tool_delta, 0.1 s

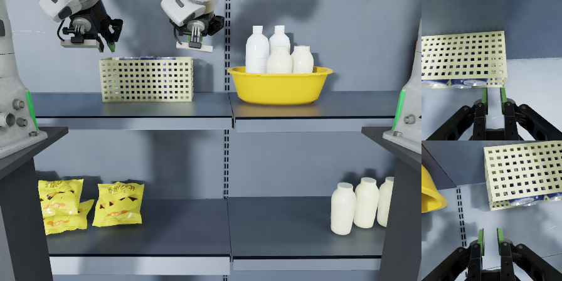R -42 8 981, -11 49 86, -99 -11 -6, 25. L -282 35 978, 5 67 74, -100 2 5, 25. Camera 565, 0 29 96, 100 0 0

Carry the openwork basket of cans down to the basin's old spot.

R515509515508498498500 L491524505499496496499
